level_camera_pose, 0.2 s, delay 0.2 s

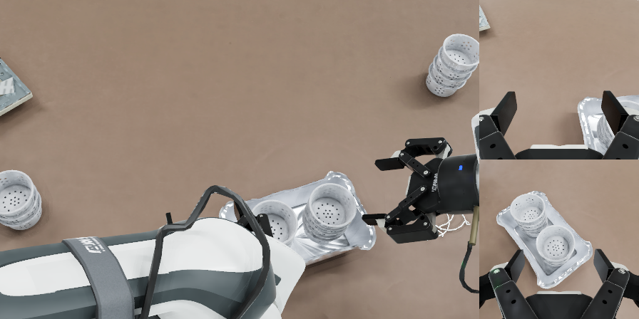R 236 706 340, -67 71 23, 31 -2 95, 88. L -3 690 296, -19 55 82, 98 1 22, 88. Camera 867, 6 88 48, 100 -7 0
R559677335433571523531498595088 L499672324481555582598501522088

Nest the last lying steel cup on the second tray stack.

R564675335437575520530499595087
